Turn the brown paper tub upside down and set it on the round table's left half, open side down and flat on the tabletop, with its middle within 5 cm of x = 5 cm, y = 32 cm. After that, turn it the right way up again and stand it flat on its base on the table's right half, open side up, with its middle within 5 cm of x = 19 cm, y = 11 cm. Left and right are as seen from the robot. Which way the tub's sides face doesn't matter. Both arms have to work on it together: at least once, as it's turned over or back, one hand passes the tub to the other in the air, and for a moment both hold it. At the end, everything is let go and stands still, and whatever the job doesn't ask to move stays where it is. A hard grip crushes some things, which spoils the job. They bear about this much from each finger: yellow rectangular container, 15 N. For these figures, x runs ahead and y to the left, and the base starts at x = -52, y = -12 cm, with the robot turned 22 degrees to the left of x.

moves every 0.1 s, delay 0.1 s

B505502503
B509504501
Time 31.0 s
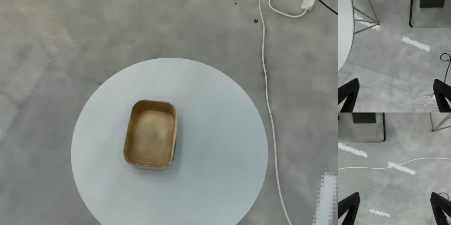C569 R559645213500600497501503600089e614557163 L469643215499600501500501400089e414556163

B514505501
B517507500
B518507500
B518507500
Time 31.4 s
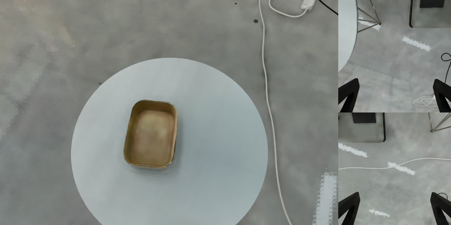C569 R558645216500600497501503600089e613557166 L468643218499600501500501400089e413556165

B518507500
B519507500
B519507500
B519507500
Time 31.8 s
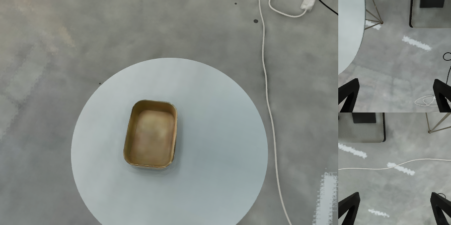C569 R556645221500600497501503600089e611557170 L466643223499600501500501400089e411556170

B518508500
B518508500
B518508500
B518507500
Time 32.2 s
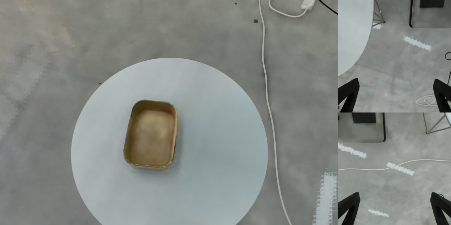C569 R554645226500600497501503600089e609557175 L464643227499600501500501400089e409556175

B518507500
B518507500
B518507500
B518507500
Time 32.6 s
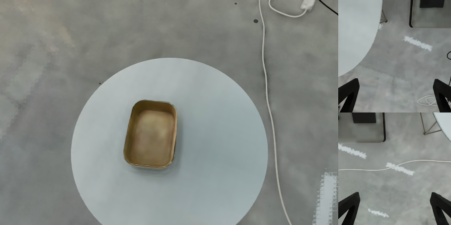C569 R553645231500600497501503600089e607557180 L463643232499600501500501400089e408556179

B518507500
B519507500
B519507500
B519508500
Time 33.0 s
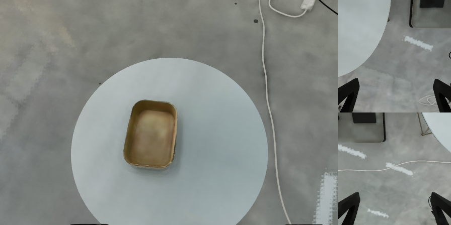C569 R551645236500600497501503600089e605557185 L461643237499600501500501400089e406556185

B518508500
B518508500
B518507500
B518507500
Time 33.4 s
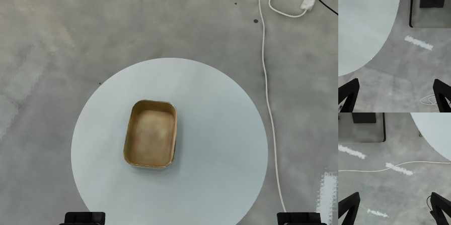C569 R549645240500600497501503600089e604557190 L459643242499600501500501400089e404556189

B518507500
B518507500
B518507500
B518507500
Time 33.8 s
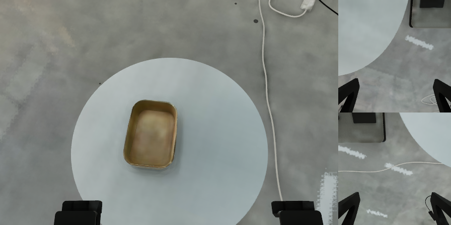C569 R547645245500600497501503600089e602557194 L457643247499600501500501400089e402556194

B519507500
B519507500
B519508500
B518508500
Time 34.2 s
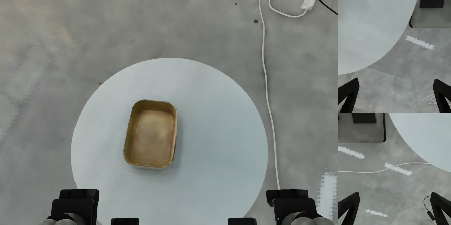C569 R545645250500600497501503600089e600557199 L455643251499600501500501400089e400556199

B518508500
B518507500
B518507500
B518507500
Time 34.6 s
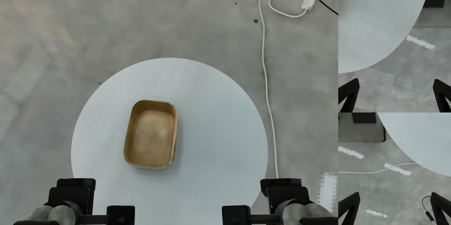C569 R543645255500600497501503600089e598557204 L454643256499600501500501400089e398556203

B518507500
B518507500
B518507500
B519507500
